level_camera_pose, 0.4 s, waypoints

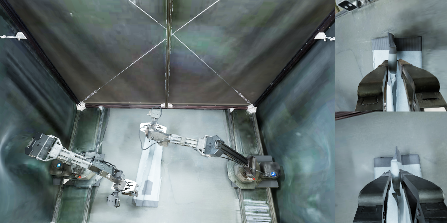R -59 1159 478, 4 82 57, 99 6 -16, 10. L -148 1148 81, 44 80 -42, -85 52 10, 12. Camera 1247, 2 89 45, 100 -2 0
R485790369504582557599506484010 L463787270544580458415552510012

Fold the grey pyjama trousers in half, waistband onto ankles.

R484789368502582557599508485000 L462790270540582459413549511000
